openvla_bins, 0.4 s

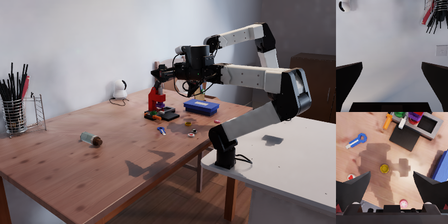R 106 -85 1337, -35 88 32, 24 -25 94, 80. L -24 -148 1063, -77 -10 64, -64 20 -74, 88. Camera 502, 1 -94 -33

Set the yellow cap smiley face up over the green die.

121 169 127 130 129 94 233 128 128 128 128 128 128 255
